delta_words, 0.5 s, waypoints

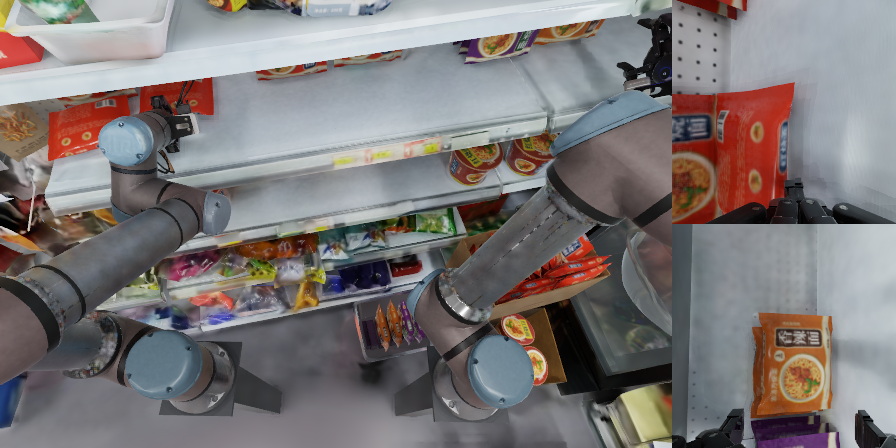R 657 542 762, -18 24 95, 4 97 -24, 88. L -403 653 650, -15 62 77, 12 79 -61, 0. Camera 678, -1 87 48, 100 2 0

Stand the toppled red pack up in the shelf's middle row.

R away 1 L up 11 tipaway 6 tipleft 1 open 1
